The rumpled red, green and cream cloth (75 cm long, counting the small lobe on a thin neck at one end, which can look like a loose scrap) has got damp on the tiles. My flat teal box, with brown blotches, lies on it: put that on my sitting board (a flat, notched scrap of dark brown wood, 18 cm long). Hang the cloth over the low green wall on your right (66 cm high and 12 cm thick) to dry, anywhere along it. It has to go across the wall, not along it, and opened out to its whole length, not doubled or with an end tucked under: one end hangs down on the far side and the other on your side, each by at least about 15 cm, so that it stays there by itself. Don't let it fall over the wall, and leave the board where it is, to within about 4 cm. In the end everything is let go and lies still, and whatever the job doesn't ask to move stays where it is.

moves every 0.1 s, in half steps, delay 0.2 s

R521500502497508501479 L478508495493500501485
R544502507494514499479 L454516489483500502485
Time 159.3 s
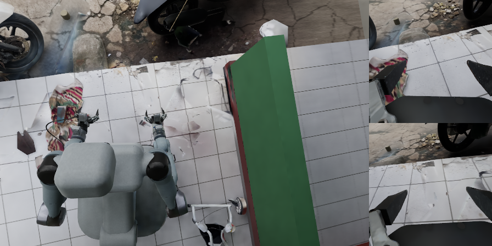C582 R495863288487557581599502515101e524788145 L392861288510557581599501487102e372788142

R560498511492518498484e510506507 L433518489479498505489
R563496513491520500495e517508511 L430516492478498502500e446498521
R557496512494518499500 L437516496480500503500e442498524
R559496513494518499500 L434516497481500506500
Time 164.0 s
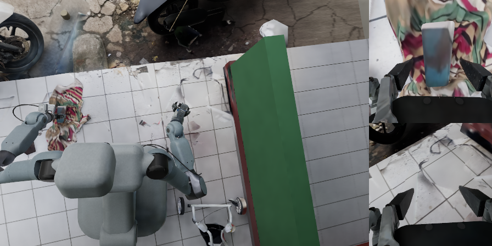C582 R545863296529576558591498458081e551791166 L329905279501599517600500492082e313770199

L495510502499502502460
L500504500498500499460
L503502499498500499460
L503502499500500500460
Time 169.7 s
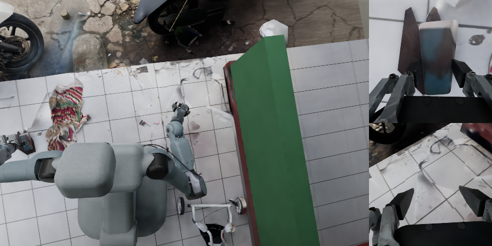C582 R545863296529576558591498458081e551791166 L270914230496599516597500524048e309758200

L496498503
L496498503
L496498503
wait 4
L499502502
L500506500
L500508500
L504510497
L504508497
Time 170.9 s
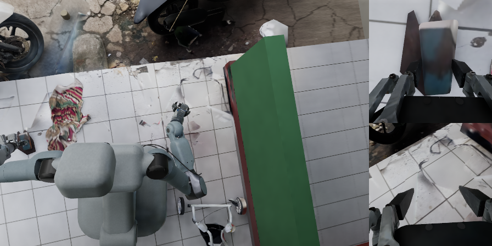C582 R545863296529576558591498458081e551791166 L269914231496599516597500524048e309759200

L504510497
L504510497
L504510497
L504508497
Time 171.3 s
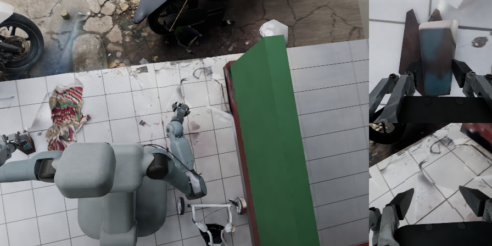C582 R545863296529576558591498458081e551791166 L269915231496599516597500524048e310760200

L504510497
L504510497
L505510496
L505510496
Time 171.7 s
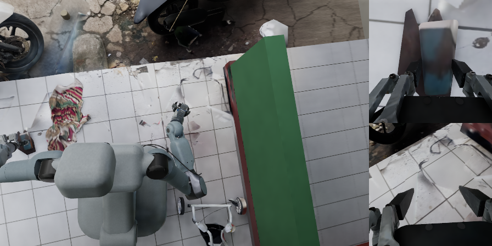C582 R545863296529576558591498458081e551791166 L269916231496599516597500524048e310762200

L505510496
L500500500
L500500500
hold
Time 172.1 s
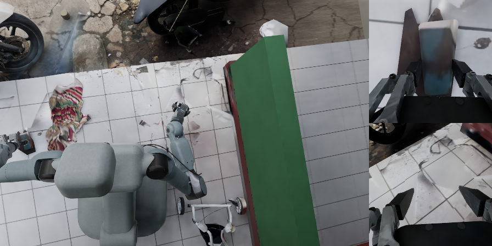C582 R545863296529576558591498458081e551791166 L269917231496599516597500524048e311763200

hold
L502500496500500500524
L502500496500500500524
L502500496500500500521
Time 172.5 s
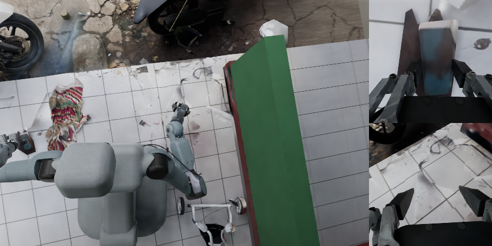C582 R545863296529576558591498458081e551791166 L269917231496599516597500524049e311763200

L503500499500500500507
hold
hold
hold
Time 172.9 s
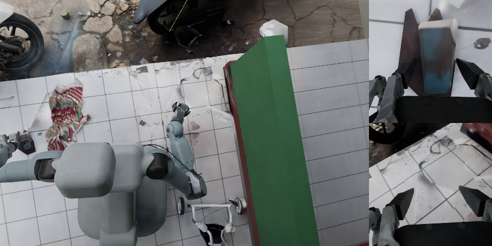C582 R545863296529576558591498458081e551791166 L269917231496599516597500524071e310762200

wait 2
L500472500
L502446501
L508416506
L524406510
L543428521496504500510
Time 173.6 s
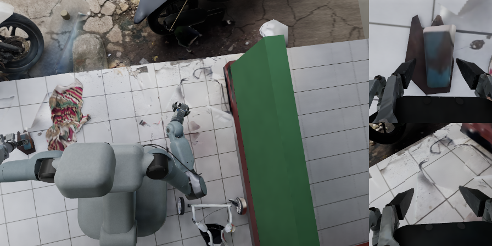C582 R545863296529576558591498458081e551791166 L268906232495598517597501526071e308751204

L558458526495506502510
L568472534497506501508
L563484538497506501500
L565494544497506501500
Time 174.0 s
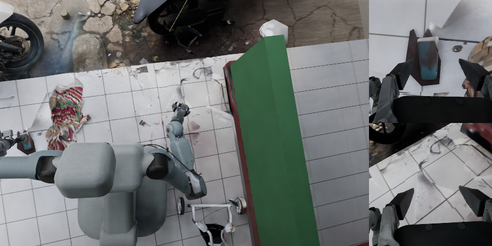C582 R545863296529576558591498458081e551791166 L274895238493598516597503523080e306736212

L568498552499506502500
L562496558499506502500
L565498557499506502500
L564498559501506503500
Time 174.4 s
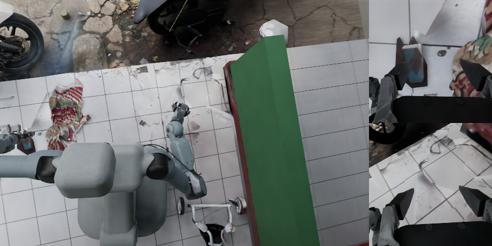C582 R545863296529576558591498458081e551791166 L285893245491599513598507519081e307732215

L568500556499506502500
L568498556499506502500
L566498560501506503500
L565498557501506503500
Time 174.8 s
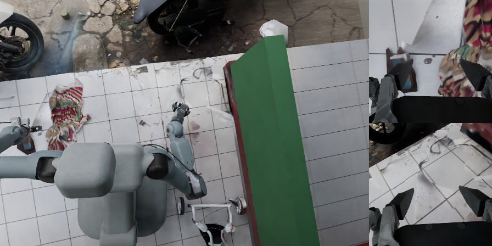C582 R545863296529576558591498458081e551791166 L297893257487599512598511514081e306736212

L565498557501506503500
L564496559501506503500
L566496560500506500500
L563496561501506503500
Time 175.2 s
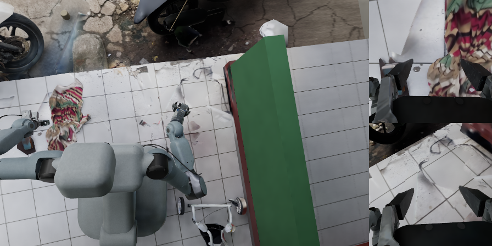C582 R545863296529576558591498458081e551791166 L307892265485598511598514510081e307743208

L560496561501506503500
L566496560502506501500
L560494561501504503500
L561494560501504503500
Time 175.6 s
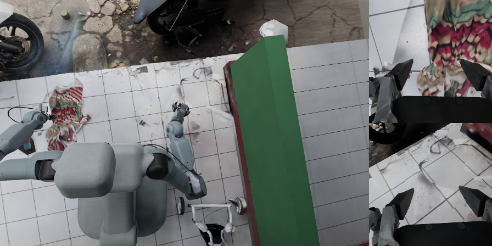C582 R545863296529576558591498458081e551791166 L319892275482598510598517506081e309757205

L563496561501506503500e515550540
L563496556499506502500e507528563
L560496557498508504500
L559496556500508504500
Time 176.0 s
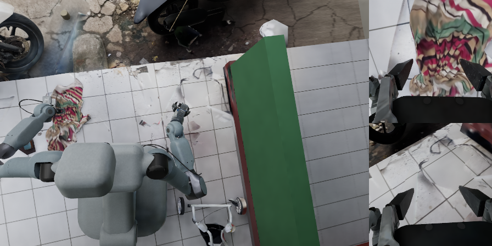C582 R545863296529576558591498458081e551791166 L330891285480597510598520503081e312769209

L557498555500506504500
L557498555498506504500e519518576
L556500557497506505500e522518577
L552502559501506507500
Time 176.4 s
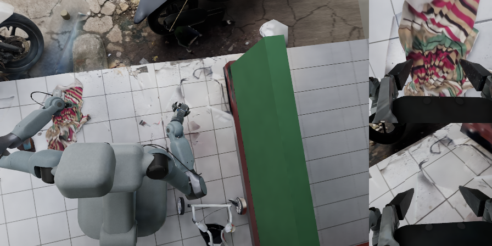C582 R545863296529576558591498458081e551791166 L342891295478597509597523498081e315775221

L556506557500506504500
L552514551499506506500e536524569
L549516558501506507500
L545518551501506507500
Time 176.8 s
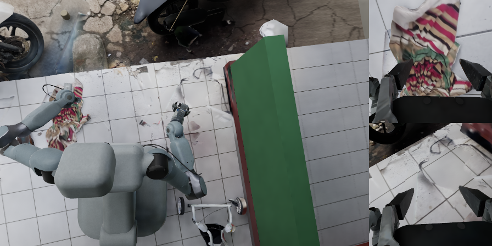C582 R545863296529576558591498458081e551791166 L353892305474596509596527494081e321780234

L527512535
L520512526500502504500e520494547
L517512527e521488554
L523510530500504504500
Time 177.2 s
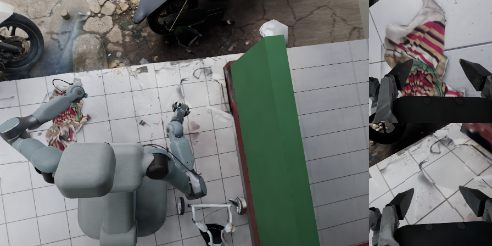C582 R545863296529576558591498458081e551791166 L361895313471595510595530491081e328785245

L515510524
L514510516501502503500
L509506516e512480538
L510504515e512472545
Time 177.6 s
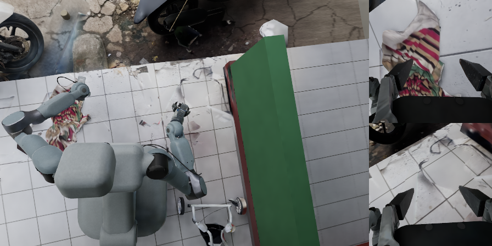C582 R545863296529576558591498458081e551791166 L364897317469594510594532490081e332784252

L508500520502504505500
L509504516
L513506514
L503502511e507484524
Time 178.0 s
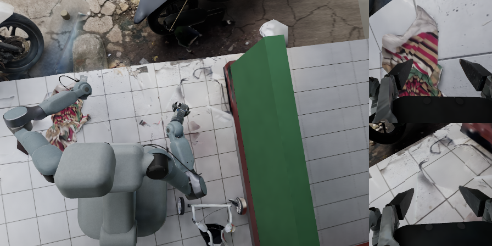C582 R545863296529576558591498458081e551791166 L366898319467594511594534489081e334781258

L501500507e505482521
L498496508
L502498505
L503500504
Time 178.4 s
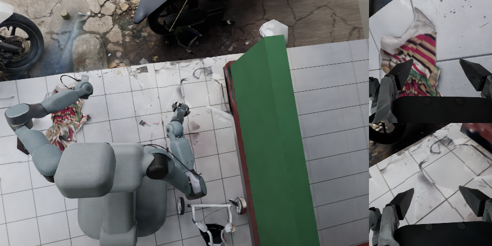C582 R545863296529576558591498458081e551791166 L367899320467594511593534489081e336780261

L503500504
L503498504
hold
hold
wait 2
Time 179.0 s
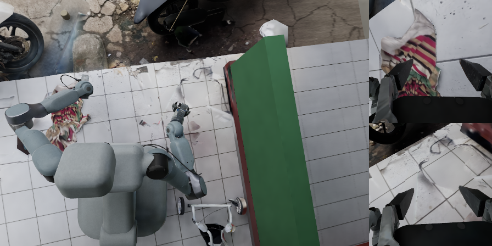C582 R545863296529576558591498458081e551791166 L367899321467594511593534489081e336780261

hold
L486528504
L476550507
L470550500
L474542498e514496516
L481536501e514492521
L479528505
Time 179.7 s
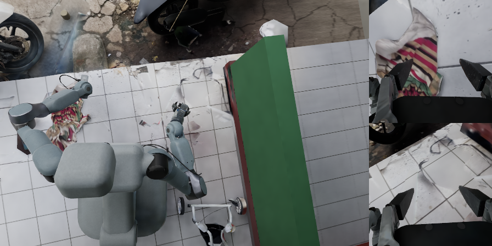C582 R545863296529576558591498458081e551791166 L364908322468594511594533489081e338782262

L481522506
L487520502
L490520497e510492515
L491516495e510488519
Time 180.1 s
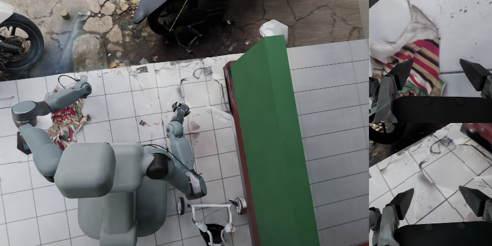C582 R545863296529576558591498458081e551791166 L362912324467594512593534489081e340782265

L490510502
L492512502
L496516500
L496512498
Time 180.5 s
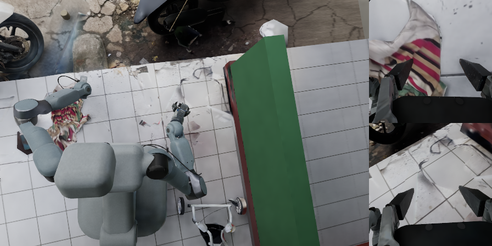C582 R545863296529576558591498458081e551791166 L360915323467594511593534489081e342781267

L496506495e506492510
L497502496e503490511
hold
hold
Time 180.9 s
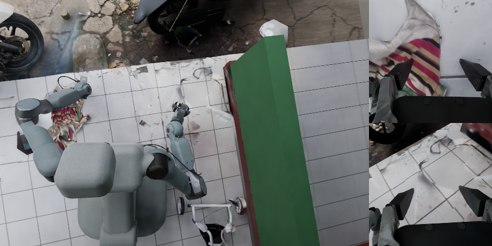C582 R545863296529576558591498458081e551791166 L360916323467594511593534489081e343781268

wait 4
L501504498
L500506500
L497508501
L493510501
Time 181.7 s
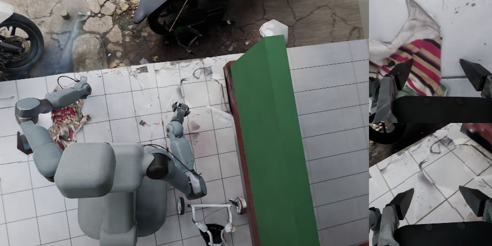C582 R545863296529576558591498458081e551791166 L360917323467594511593534489081e343780268

L494510499
L496506498500500500460
L497504494500500500460
L493504496499498502460
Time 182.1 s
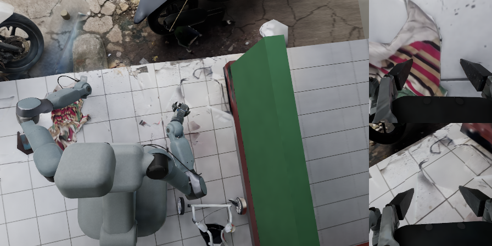C582 R545863296529576558591498458081e551791166 L360917324467594512593534489077e344781269

L494498494499498502460
L495498497499500502460
L498498499500500500472
L495498502500500500487
